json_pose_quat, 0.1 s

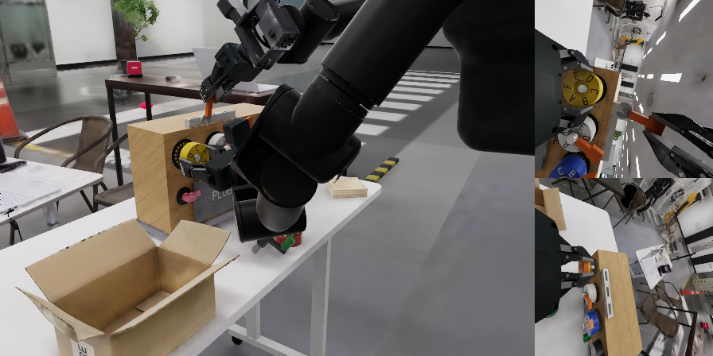R 520 83 355, 72 8 -69, -8 -98 -20, 22. L 553 111 215, 99 -7 10, -9 -97 22, 66. Camera -128 780 500, 55 -76 -33, -81 -58 0
{"right": {"position": [0.520, 0.083, 0.355], "rotation": [0.076, -0.915, 0.078, -0.387], "gripper": 0.022}, "left": {"position": [0.553, 0.111, 0.215], "rotation": [0.109, 0.671, 0.048, 0.732], "gripper": 0.066}}

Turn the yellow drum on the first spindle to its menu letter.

{"right": {"rotation": [0.076, -0.915, 0.078, -0.388], "gripper": 0.000}, "left": {"position": [0.562, 0.110, 0.215], "rotation": [0.107, 0.672, 0.048, 0.732], "gripper": 0.025}}
